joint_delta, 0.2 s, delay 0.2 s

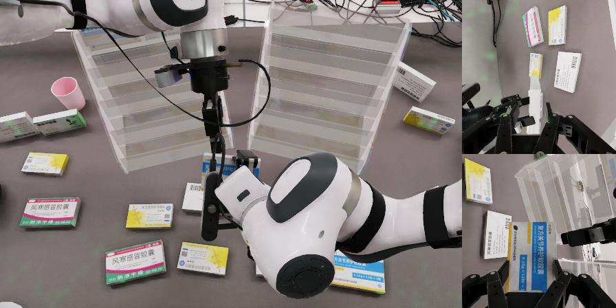R joints 58 13 11 -130 -91 141 57, 301 14 172, 72 24 -65, 69 -11 72, 74. L joints -32 33 -11 -86 -23 90 -128, 348 51 221, -64 -8 -77, 77 -1 -64, 50. Camera -23 2 799, 52 3 -86, 0 -100 -4

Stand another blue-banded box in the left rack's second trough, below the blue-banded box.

R497504495524490496417501 L500500500500500500500501
